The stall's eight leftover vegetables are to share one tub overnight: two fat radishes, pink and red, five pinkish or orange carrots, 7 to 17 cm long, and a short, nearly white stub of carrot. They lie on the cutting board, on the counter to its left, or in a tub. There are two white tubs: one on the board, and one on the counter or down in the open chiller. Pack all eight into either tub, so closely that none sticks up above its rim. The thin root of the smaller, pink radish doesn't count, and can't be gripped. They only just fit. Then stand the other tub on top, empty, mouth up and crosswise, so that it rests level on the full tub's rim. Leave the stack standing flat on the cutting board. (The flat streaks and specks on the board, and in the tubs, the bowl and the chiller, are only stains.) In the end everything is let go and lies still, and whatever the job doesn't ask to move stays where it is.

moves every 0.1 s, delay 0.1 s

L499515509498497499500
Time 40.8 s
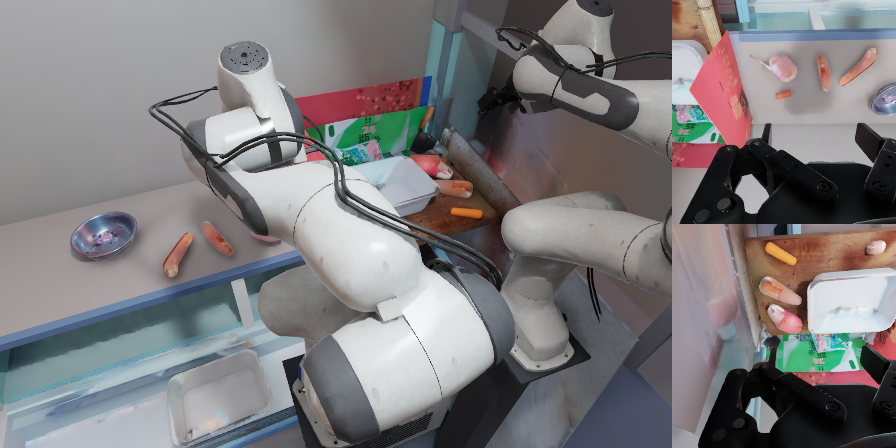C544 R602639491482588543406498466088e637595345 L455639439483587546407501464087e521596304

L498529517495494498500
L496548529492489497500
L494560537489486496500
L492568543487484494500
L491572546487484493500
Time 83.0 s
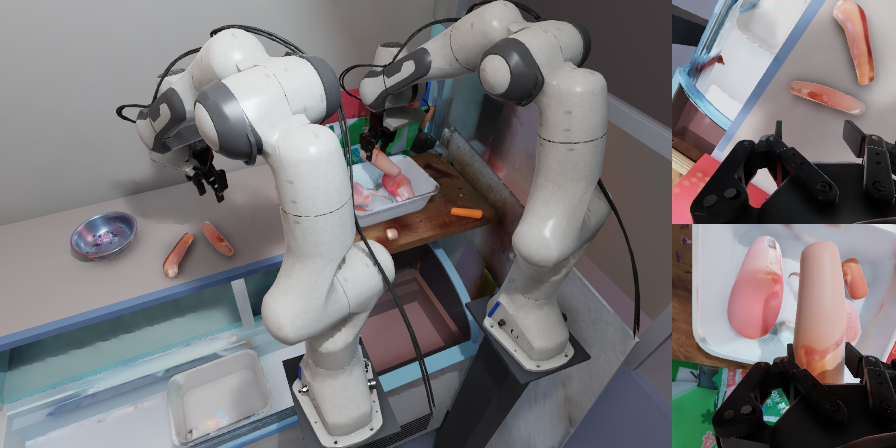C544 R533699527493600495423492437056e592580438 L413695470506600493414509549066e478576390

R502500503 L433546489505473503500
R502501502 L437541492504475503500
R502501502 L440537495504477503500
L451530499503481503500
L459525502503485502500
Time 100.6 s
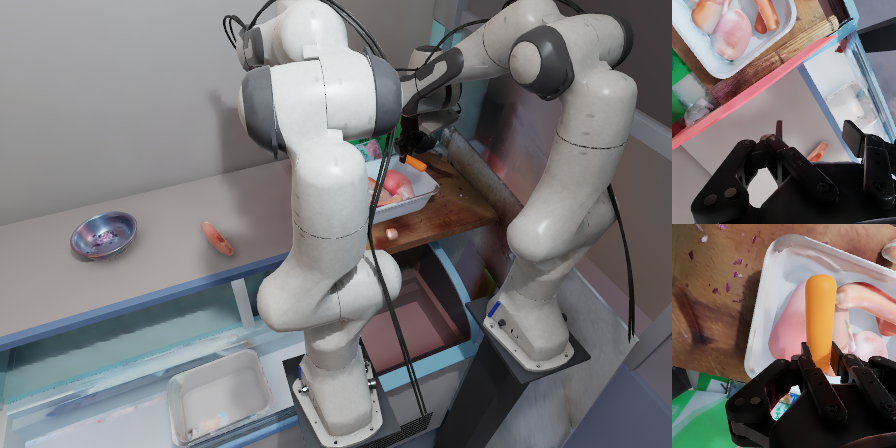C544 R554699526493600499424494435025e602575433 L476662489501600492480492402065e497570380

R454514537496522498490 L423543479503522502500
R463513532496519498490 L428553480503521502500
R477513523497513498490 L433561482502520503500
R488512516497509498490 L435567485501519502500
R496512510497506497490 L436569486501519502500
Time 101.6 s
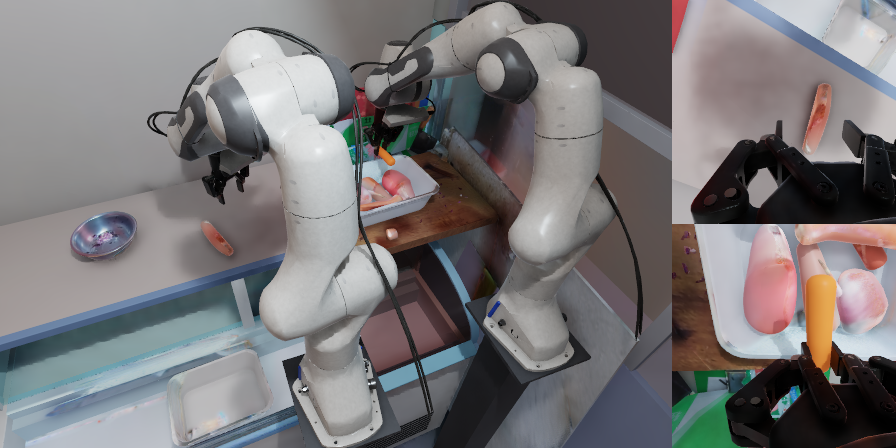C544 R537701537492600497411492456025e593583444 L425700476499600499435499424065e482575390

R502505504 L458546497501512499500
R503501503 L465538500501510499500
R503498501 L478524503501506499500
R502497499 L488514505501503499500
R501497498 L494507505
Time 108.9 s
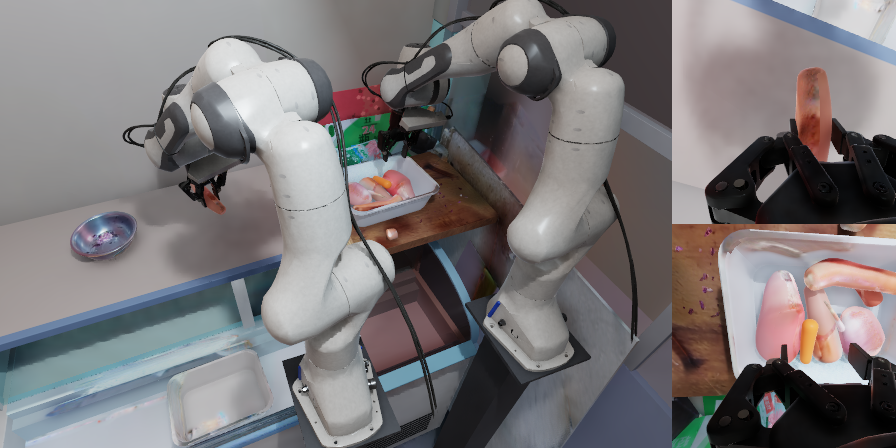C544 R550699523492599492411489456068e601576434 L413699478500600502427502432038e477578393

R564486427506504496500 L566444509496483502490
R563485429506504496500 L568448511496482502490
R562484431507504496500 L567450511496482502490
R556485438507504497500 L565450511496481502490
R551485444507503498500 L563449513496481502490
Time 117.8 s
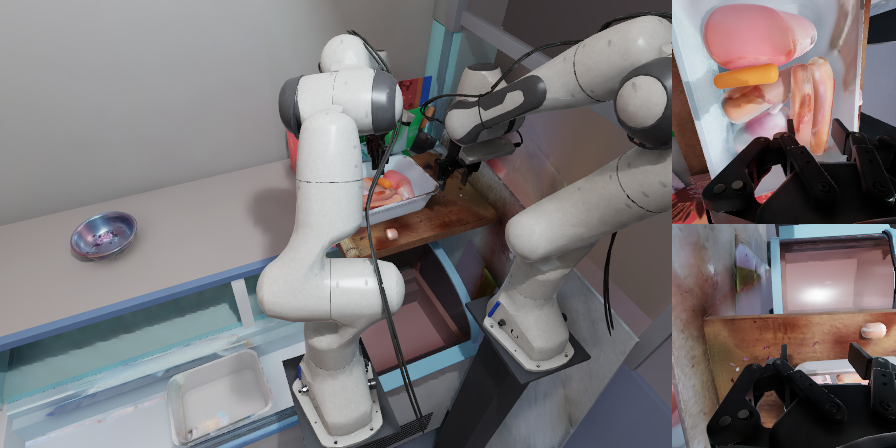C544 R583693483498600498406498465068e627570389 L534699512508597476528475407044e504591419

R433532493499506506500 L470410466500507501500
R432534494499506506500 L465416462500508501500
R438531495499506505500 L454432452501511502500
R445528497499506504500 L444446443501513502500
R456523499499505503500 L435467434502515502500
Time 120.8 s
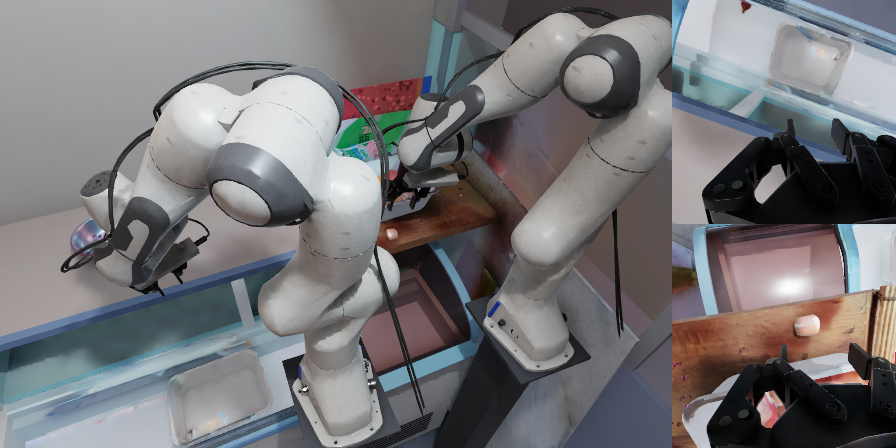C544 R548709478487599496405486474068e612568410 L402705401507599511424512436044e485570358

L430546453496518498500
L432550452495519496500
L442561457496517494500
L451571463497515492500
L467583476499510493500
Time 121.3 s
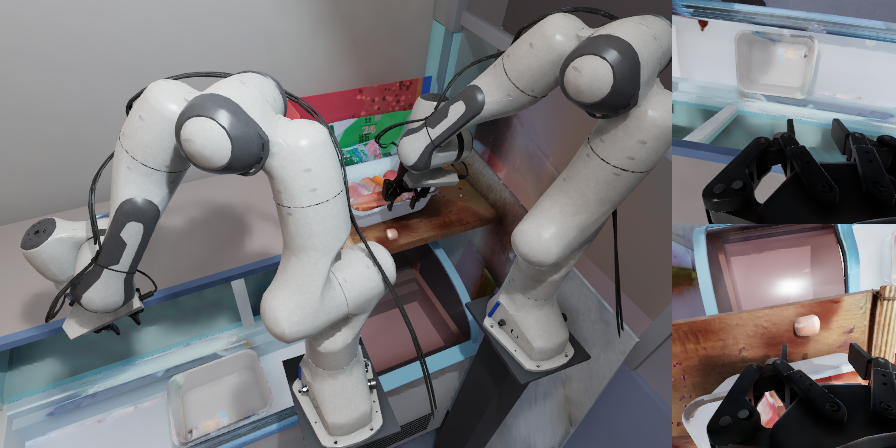C544 R548709478487599496405486474068e612568410 L380718384507599509413511451044e467578384

L479591487500507493500
L489595497500504495500
L492596501500502497500
L493596503
L494595503
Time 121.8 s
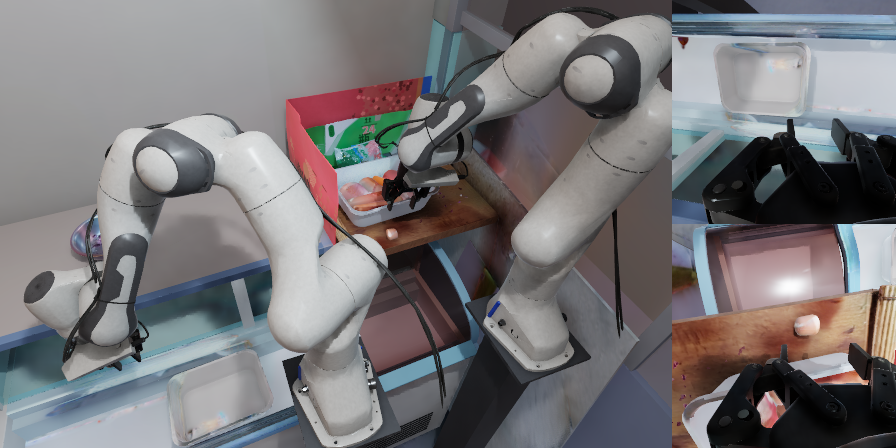C544 R548709478487599497405486474068e612568410 L373752377514599506410515459044e443602394

L493594502
L493593501
L492586501
L491579501
L491564502
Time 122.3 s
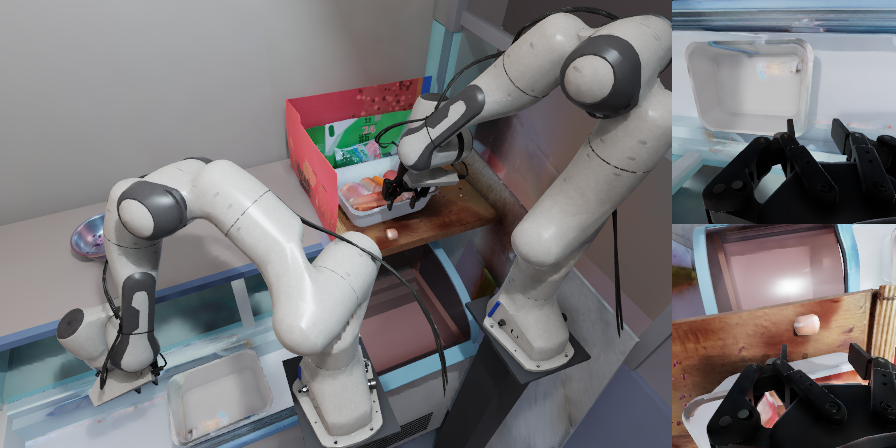C544 R548708478487599497405486474068e612568410 L374785377515599506410516459044e430626395

L490552503
L491533504
L491518504
L492507504
L494501504
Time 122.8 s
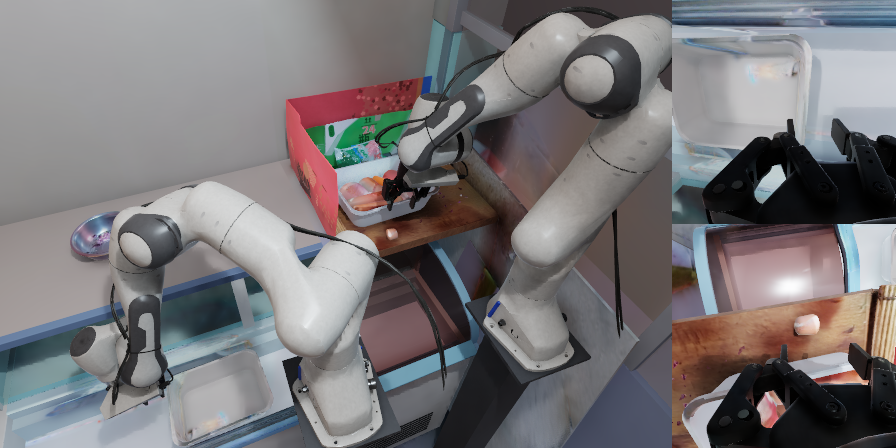C544 R548708478487599497405486474068e612568410 L373800377515599505410516460044e425640393

L496500504
L498500503
L499501503
hold
hold
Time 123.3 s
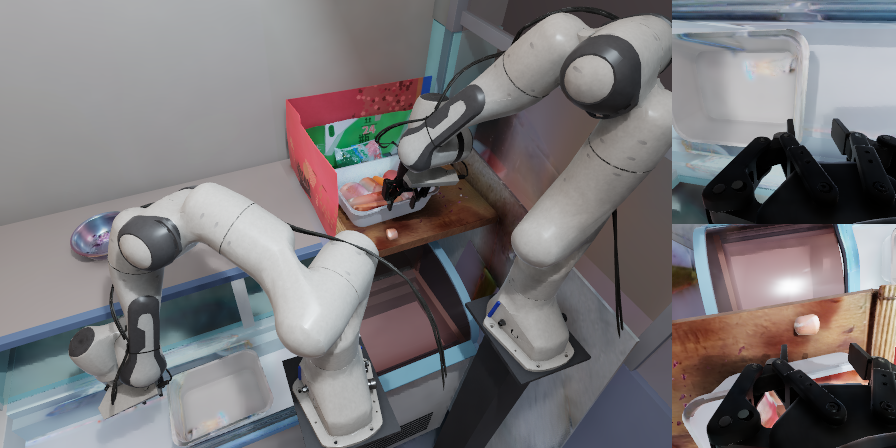C544 R548708478487599497405486474068e612568410 L371801378514599506410516459044e425641392

hold
hold
hold
R495512497508501497500
R489524493517502494500
R485541491520503493500
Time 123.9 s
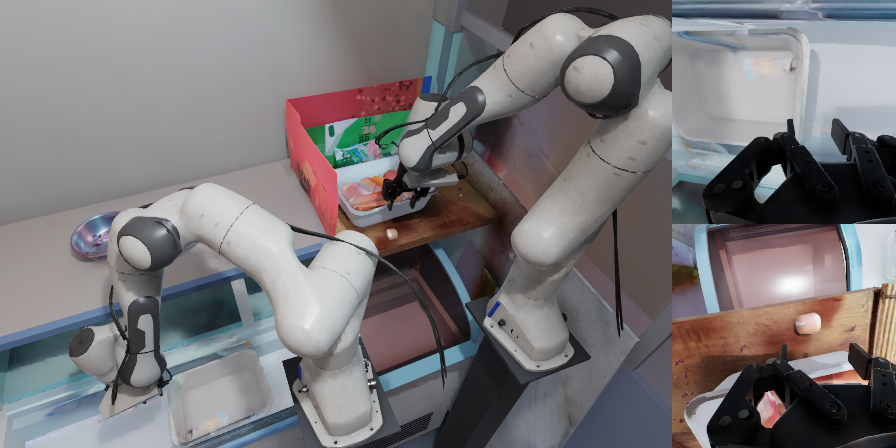C544 R548709478489599501404489474068e611568410 L371801378514599507410516459044e425641392

R484555488519503494500
R486561493512502498500e465518567
R487563500506502501500e463524577
R488560504502501503500e465526575
R487556505499501503500e465528570
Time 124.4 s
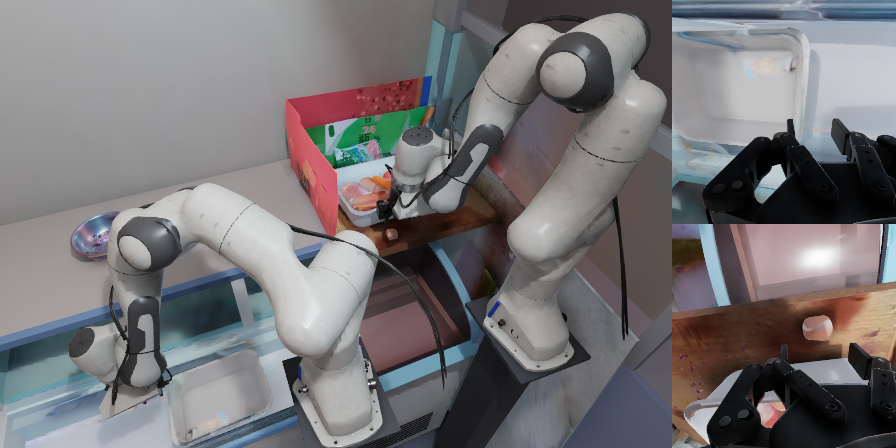C544 R547721477497598522403503475068e605570419 L371801378514599507410516459044e425641392

R490547503497500503500e470525556
R491536500496500502500
R490525497497500502500
R489517496498499502500
R489510496498499502460
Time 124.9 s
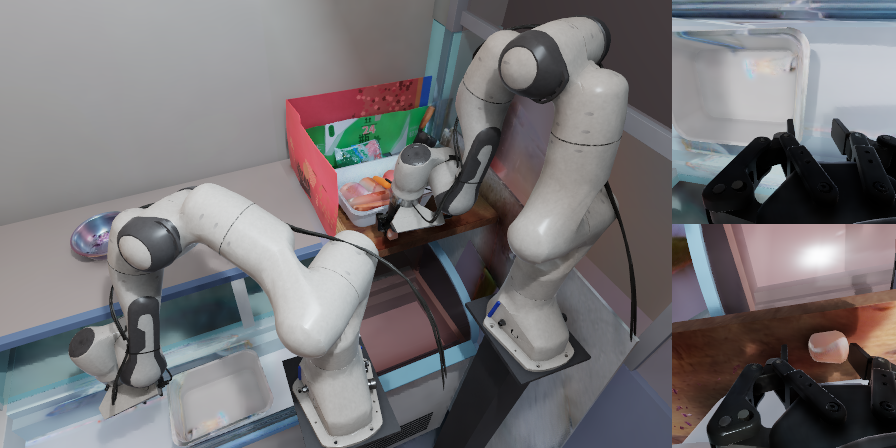C544 R547733478497598521403502476068e598576433 L371801378514599507410516459044e425641392

R490505496498499502460
R491504496498499502460
R492504495498499502460
R493504494498499502460
R494505494498499502463
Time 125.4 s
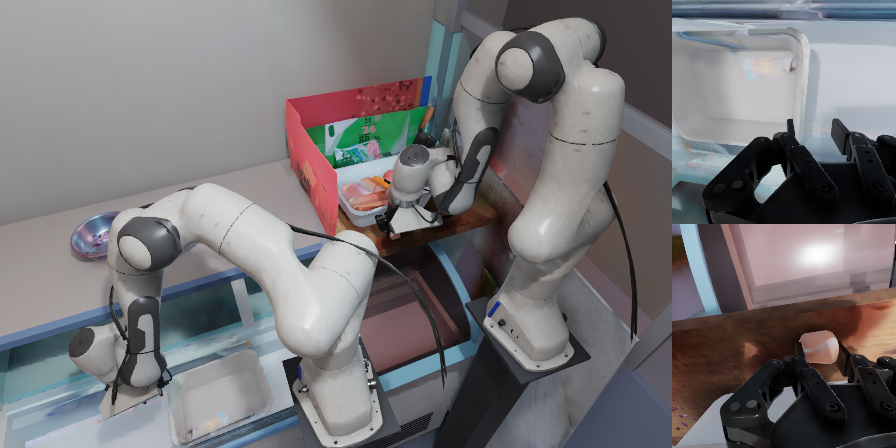C544 R546734478497598522403502476037e597577434 L371801378514599507410516459044e425641392

R494505494498499502463
R494505494498499502463
R495505495
R495504495
R495504495
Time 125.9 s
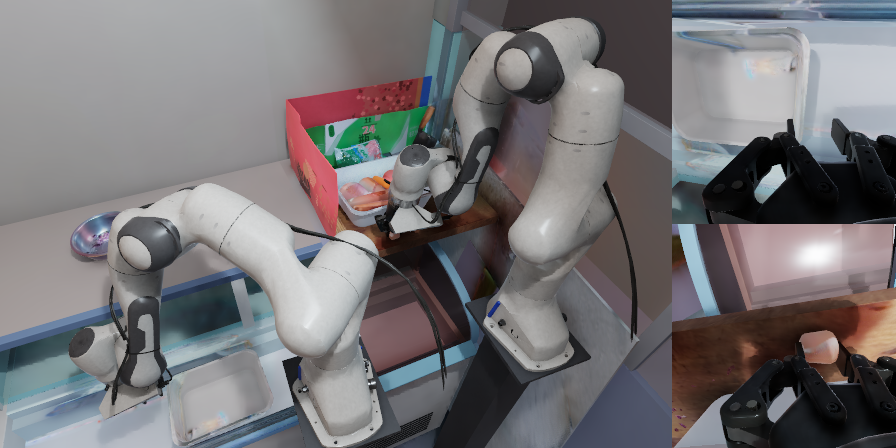C544 R546734478496598522403501476037e597577434 L371801378514599507410516459044e425641392

R495504495
R496490495
R496476495
R498456496
R504437498
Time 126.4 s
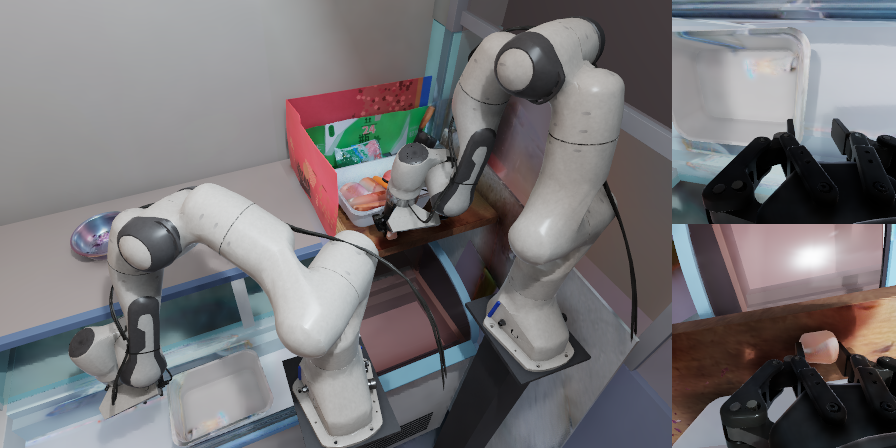C544 R543732477494598519403498477037e597576432 L371801378514599507410516459044e425641392

R514419502502500497490
R522407503502503496490e554474394
R533417514500517496490e546482413
R539432523497530497490
R543459532495540498490
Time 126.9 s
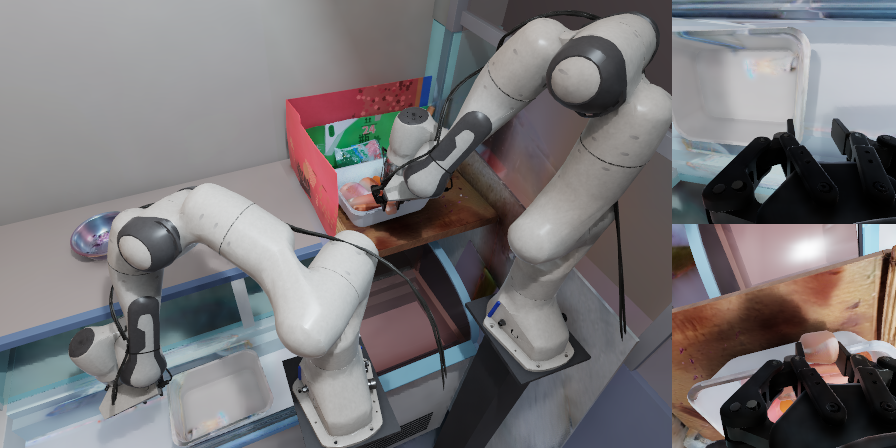C544 R543708482496598519401498489037e607569412 L371801378514599507410516459044e425641392

R543480540492546499490
R540495545491550500490
R537501547490551501490
R533504548490552503490
R530505548490552504490
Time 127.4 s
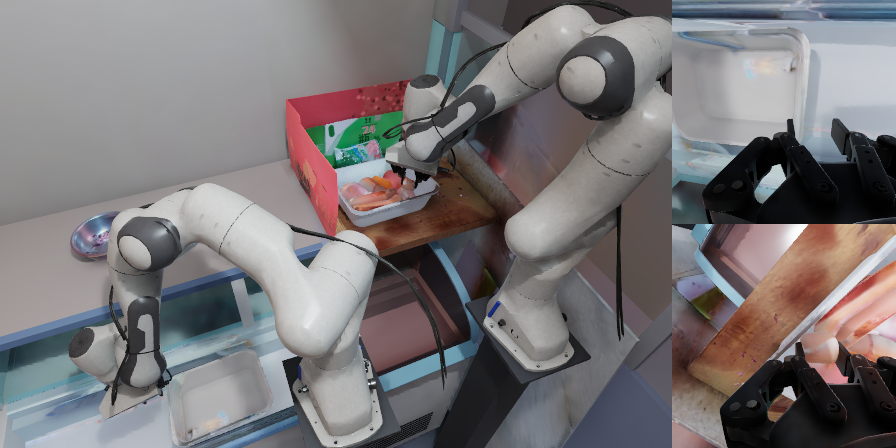C544 R558700498504599513411497546037e611568410 L371801378514599507410516459044e425641392

R529504547491551505490
R528504546491551505490
R524503540492544505490
R520502534493538505490
R511501520494525503490
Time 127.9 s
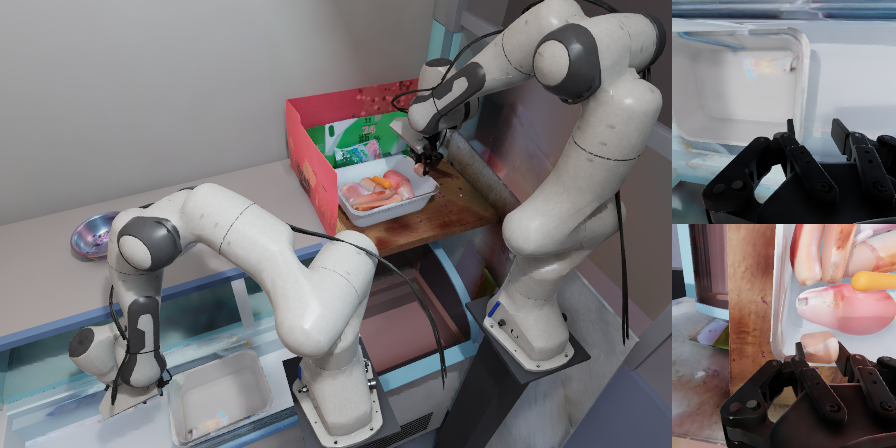C544 R569701516502600505454497589037e609570422 L371801378514599507410516459044e425641392

R504500508495514502490
R499499500496507501490
R497498496496503501490
R498497495496502501490
R498497494496501501490
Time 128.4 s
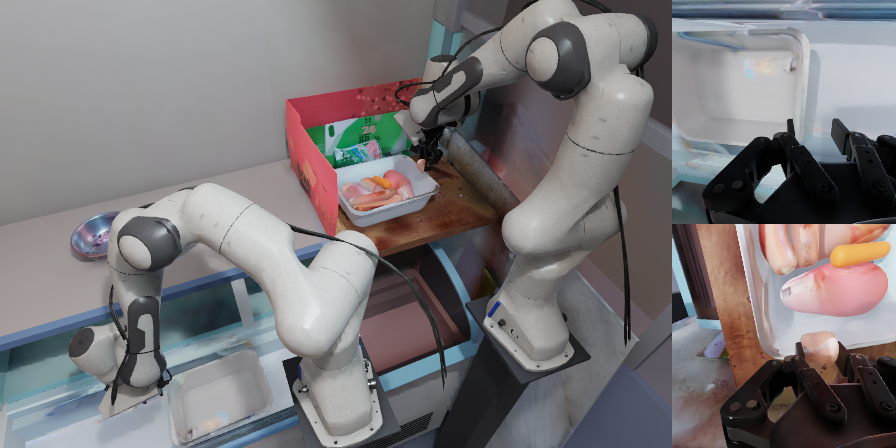C544 R571702521501600503469498595037e609572427 L371801378514599507410516459044e425641392

R498497496497501501490
R499498497
R499499498
hold
hold
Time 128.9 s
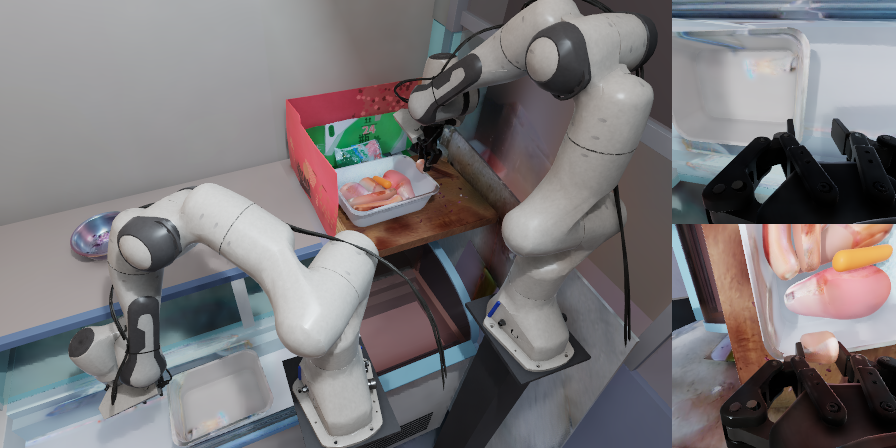C544 R571701520500600500471500596037e609572427 L371801378514599507410516459044e425641392

hold
hold
hold
hold
hold
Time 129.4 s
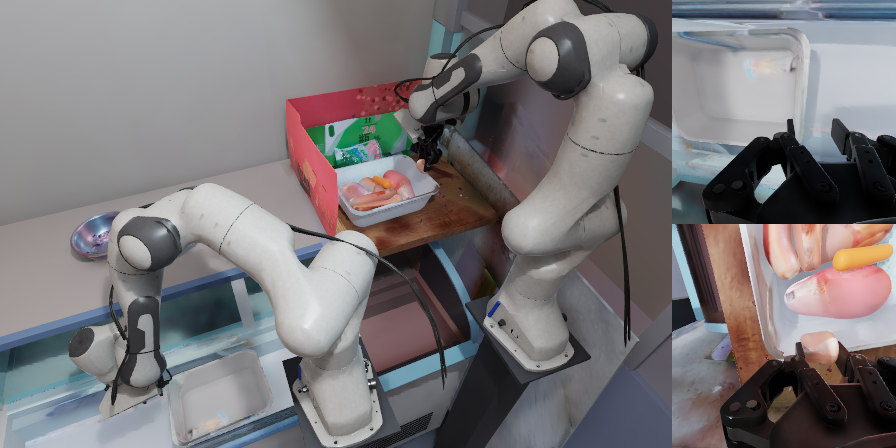C544 R571701520500600500471500596037e609572427 L371801378514599507410516459044e425641392

hold
R500511502
R499522504
R500537504
R500550504
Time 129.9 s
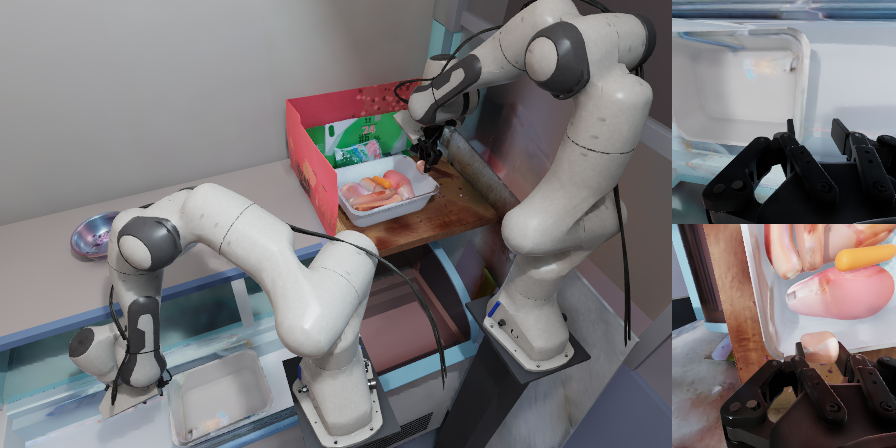C544 R571703519500600499470501596037e608572429 L371801378514599507410516459044e425641392

R501554503
R501554502
R502545503
R502536504
R504525502
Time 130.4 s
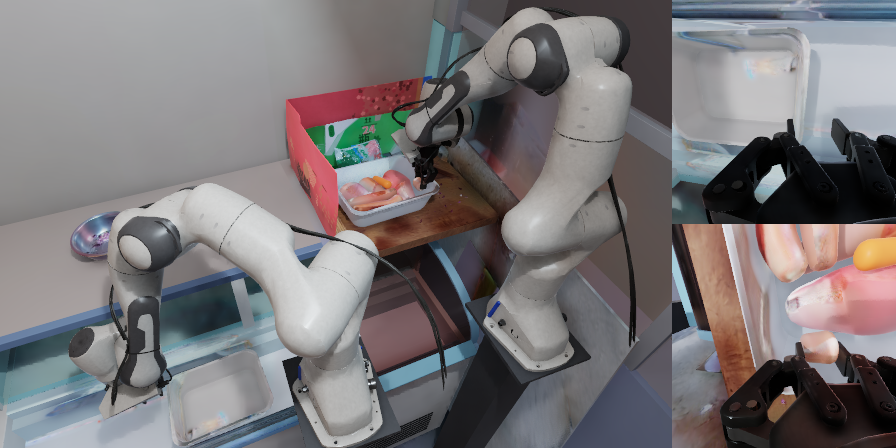C544 R570720519499600497471502596037e606577439 L371801378514599507410516459044e425641392

R505517500503500499490
R506511500503500498490
R505508500503500498490
R504507500503500498514
R504506500502501499511
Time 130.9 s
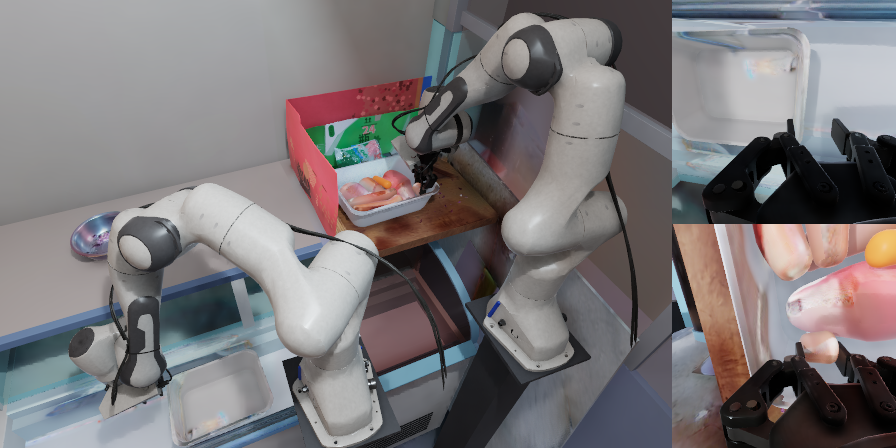C544 R571725519499600498470502595037e605579442 L371801378514599507410516459044e425641392

R504506500502501499511
R503506500
R503505500
R502503500
hold
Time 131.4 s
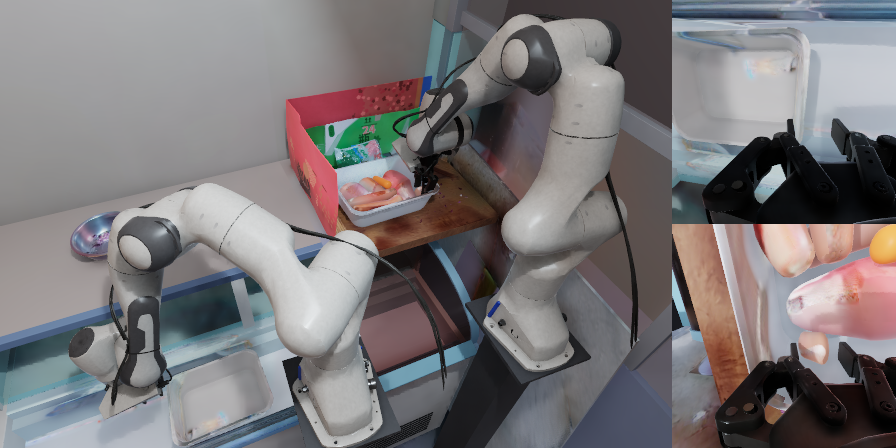C544 R571726519499600499470501595048e605579443 L371801378514599507410516459044e425641392

hold
hold
R500488499 L498514501500500498500
R500475499 L496529503501500497500
R500455499 L497549504501500496500
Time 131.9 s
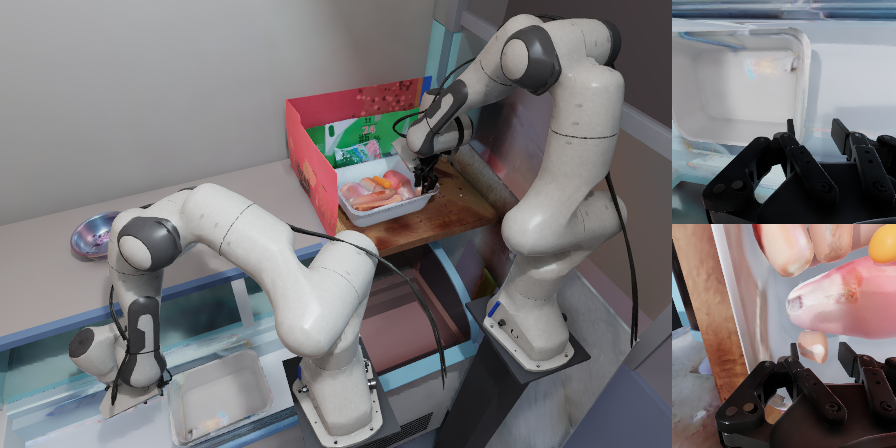C544 R571726519499600500470500596048e605578441 L372802378515599507410517459044e425643392

R501436498 L498564503502500495500
R508420489500493497540 L500572502502500496500
R514411481501485495540 L501574503502500497500
R524413469503472493536 L500567504
R534419458504462490526 L499558505
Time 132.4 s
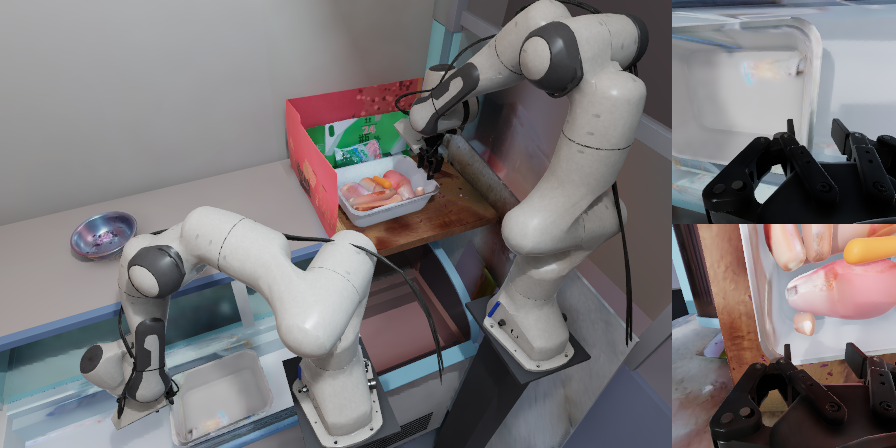C544 R573705520503600502464499593066e609573428 L375822379521597509411522461044e425660390

R541429449506455489517 L497546506
R545435445508452489507 L495536505
R546438444509451490500 L497526504
R547439443510451491500 L499518503
R546439443512451493500 L498513502e499512483
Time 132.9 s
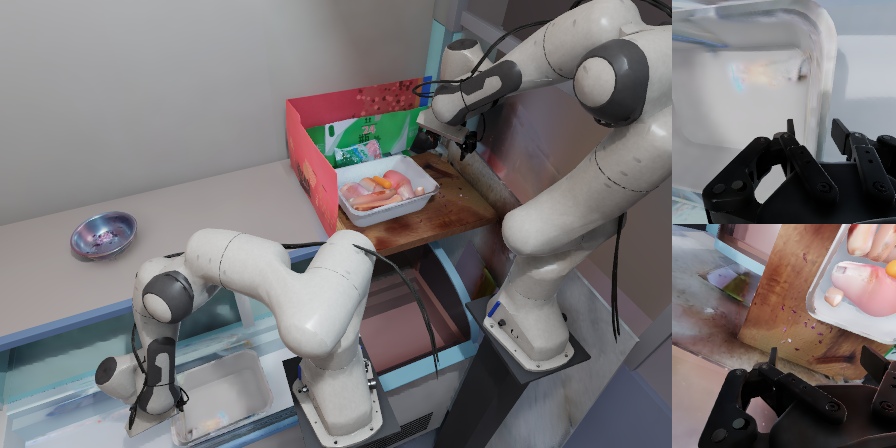C544 R587682508511598515421500561088e619569396 L377836380521597509411523461044e427675387

R545439443513450495500 L496510501e498509482
R544440443514450497500 L493505500500498501460
R542441442515449498500 L490501499500498502460
R537446446515452500500 L491501499500498502460
R531450449514455502500 L492501501500499502468
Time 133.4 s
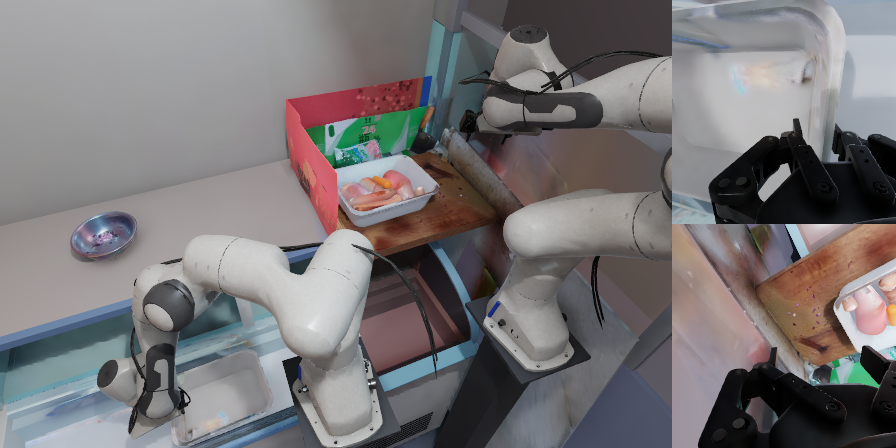C544 R604661493503594534400501507088e639585359 L378838381523597509411525461026e427677384

R523459457512462503500 L493501501500499502478
R518466464511468503500 L494501501500499502488
R510479475508478501500 L494501501500498502492
R504488484505486500500 L494501501500498502492e497500490
R501494490502492499500 L494501501500498502492e497500491
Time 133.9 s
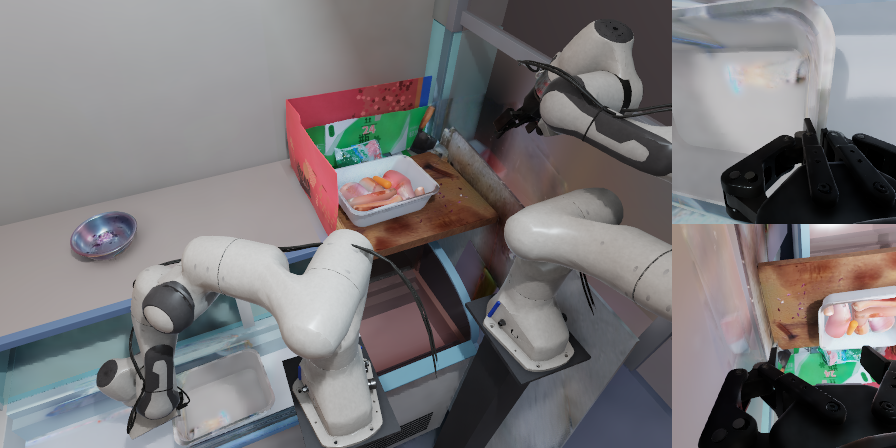C544 R612648481484589543405498469088e654613340 L378838380523597509411524461007e427677383

R501497493501495498500 L495501501
R502497495500496498500 L495501501
R503497495500496498500 L495501501
R503496496 L495501502
R502495497 L495501502
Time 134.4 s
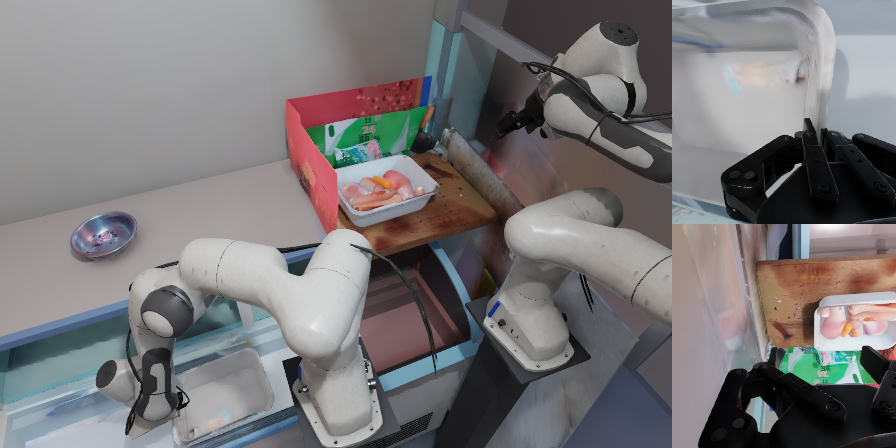C544 R612648480483589543406500465088e655617339 L378838380523597509411525461007e426677382

R502495499 L495501502
R501496500 L495501502
R501498500 L495501501
L495501502
L495501502
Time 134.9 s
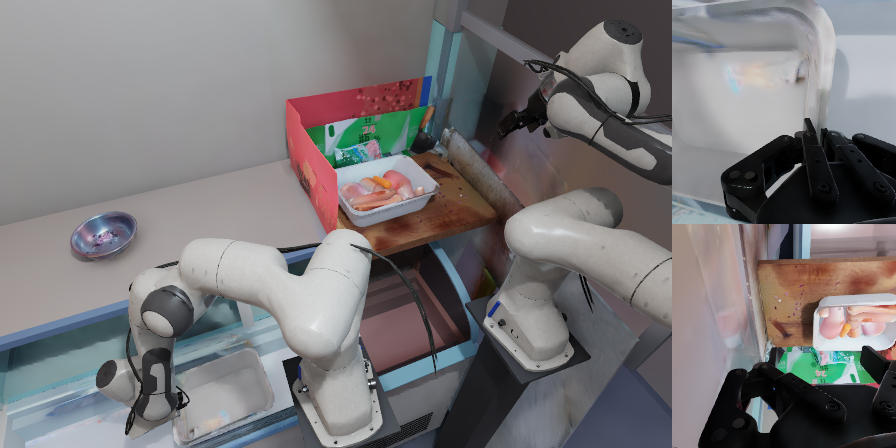C544 R613646479483588544407500463088e656618338 L378838380523597509411525461007e426677382

L495501502
L495501502
L494490504
L493480507
L493461510
L496443511
L500422509
L504406508
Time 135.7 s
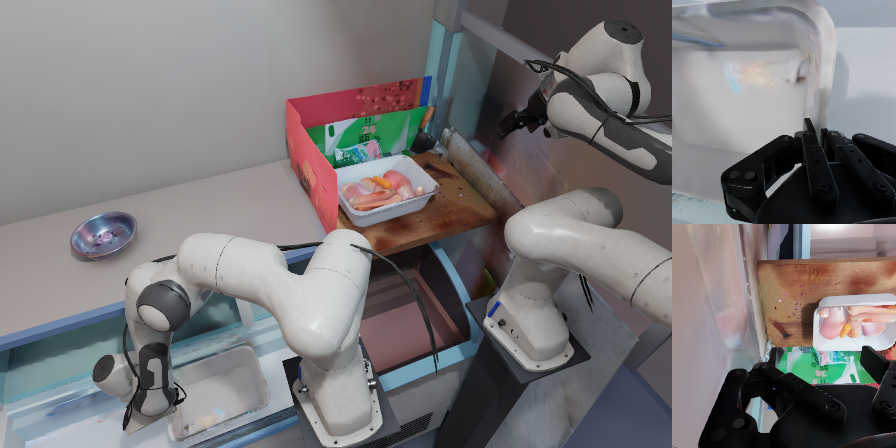C544 R613646479483588544407500463088e656618338 L374832382519598509411522460008e425670383

L509396506
L515391502e501387507
L519390498e509388504
L523391495500502497492
L524392494499501497492
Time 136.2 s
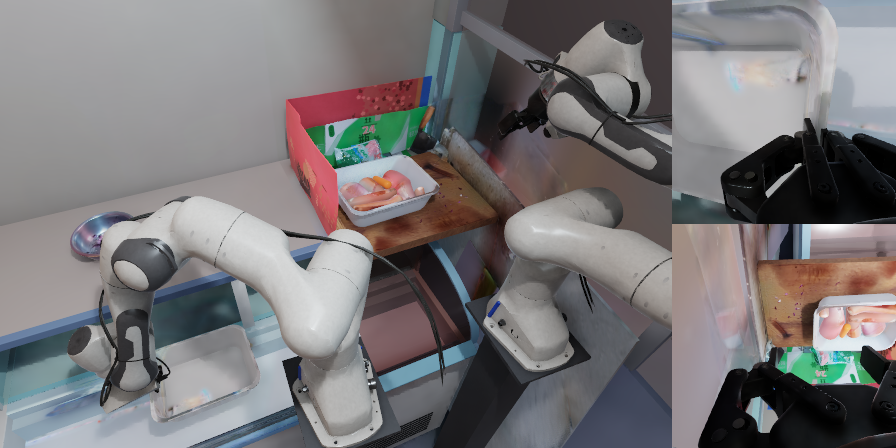C544 R613647479483588544407500463088e656618338 L369802384518598510411520459008e423642386

L525393495499501496492
L526393496500501496492
L525393498500500496492
L525394498500500496492
L525395498500500496492
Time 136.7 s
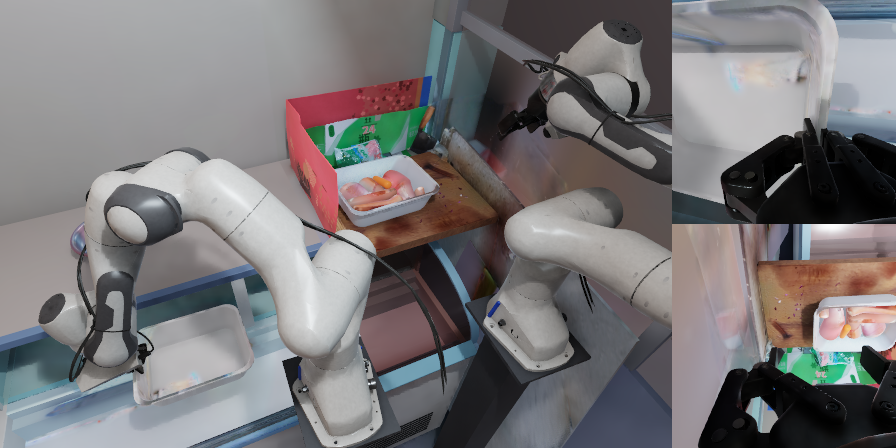C544 R613647479483589543407500463088e656618338 L370768383518598509410520460008e432613386

L525396499501499496492
L525398500501499497492e557429478
L529399504502498497492
L533401506502497497492
L540403511502495497492
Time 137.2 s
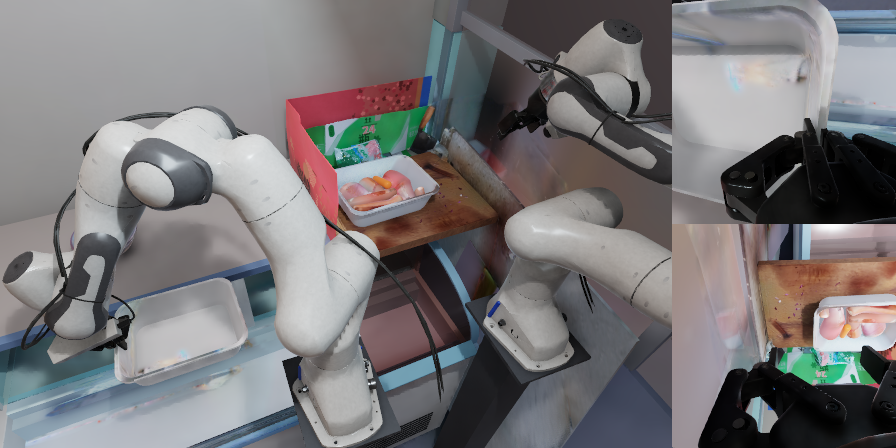C544 R613647479483589543407500463088e656618338 L371734382519598508411520460008e448591381

L546406515502493498492
L555411522502492498492
L561415525502490498492
L567419529502489498492
L570422530503488498492
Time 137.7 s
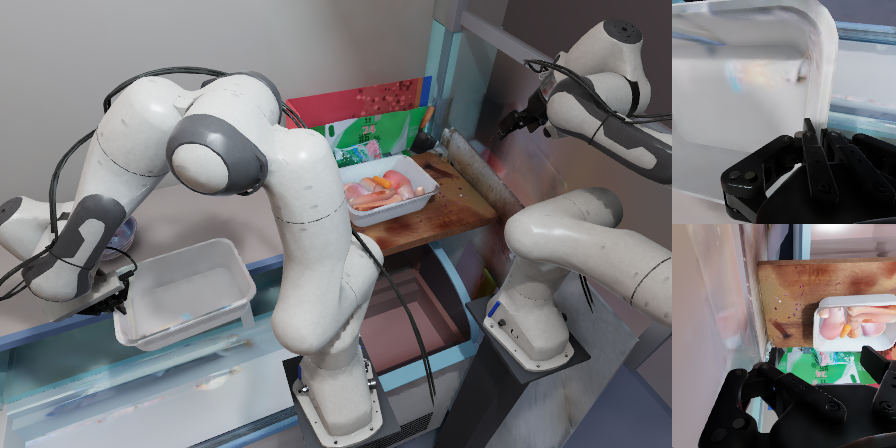C544 R613647479483589543407500463088e656618338 L381704387518598509415520451008e470575371

L572425530503488498492
L572426530503488498492
L571427530503488499492
L570428530502488499492
L570430529502488499492
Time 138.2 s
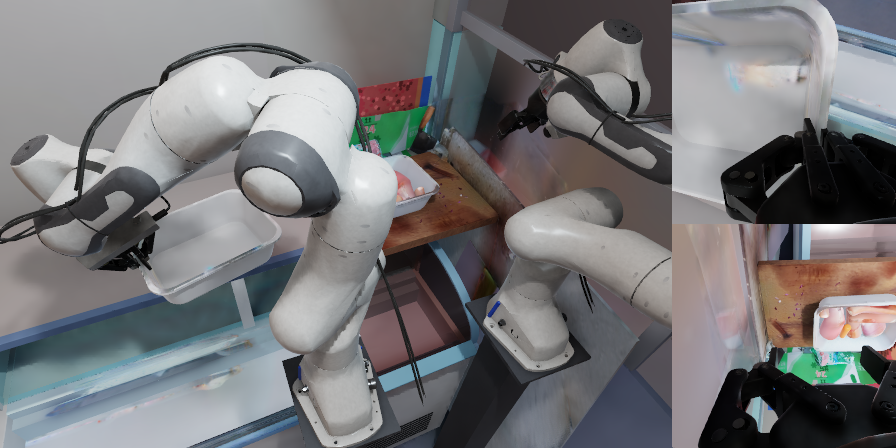C544 R613647479483589543407500463088e656618338 L400677399517598513424521438008e495568356

L570432529502488500492
L572437529501487500492
L574442531501486500492
L579452534502485499492
L582460538503483499492
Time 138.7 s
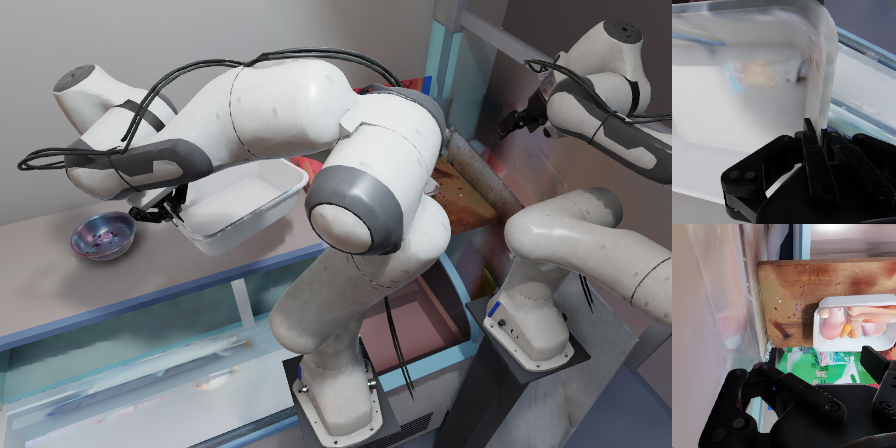C544 R613647479483589543407500463088e656618338 L421654411513598514435519426008e517571345

L586472541504482498492e548527463
L588481543504482498492e544529464
L589490543504482498492
L589495542504482498492
L587498541503481498492
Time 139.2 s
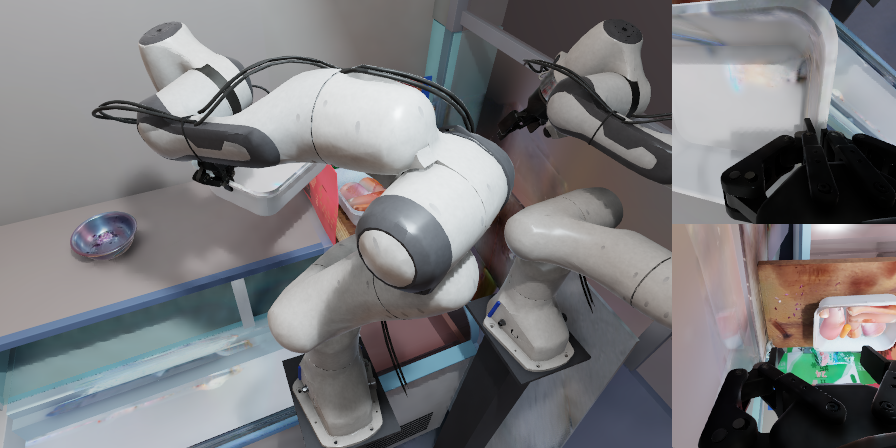C544 R613647479483589543407500463088e656618338 L446645425509598517452519415008e531578337

L585498541504481499492
L583498542504481499492
L581498543505481500492
L579498544505480500492
L578498544505480500492
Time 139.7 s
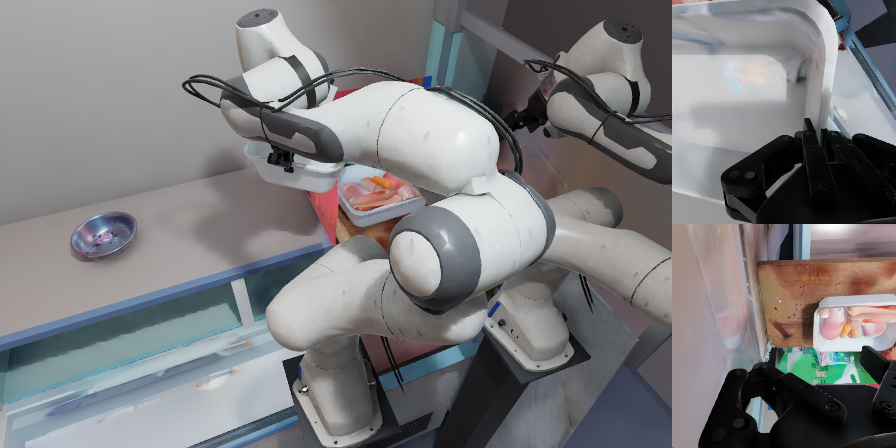C544 R613647479483589543407500463088e656618338 L476645441506598518473519406008e542586332

L577497545505480500492e511510496
L577494547505481499492e509506502
L577492548505481499492
L578492549504481498492
L577497550504481498492
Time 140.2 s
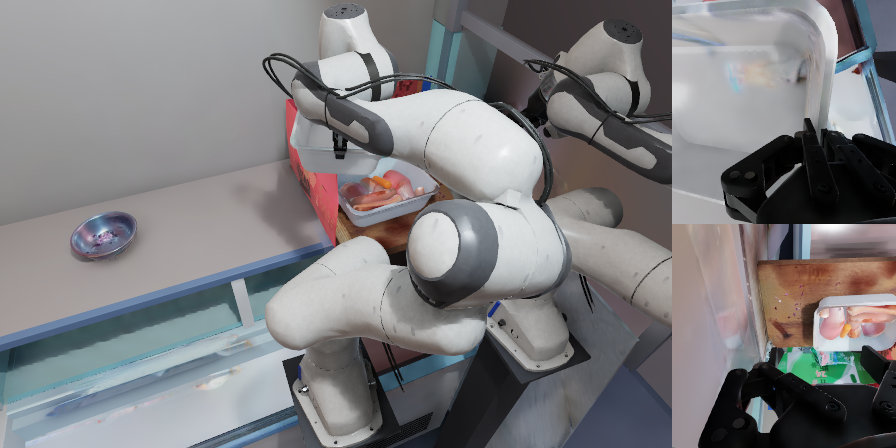C544 R613647479483588543407500463088e656618338 L507647458498598520499520402008e548590332

L575502552503481498492
L571513552503481498492
L568523552503482497492
L561537548503484497492
L555548543503486497492
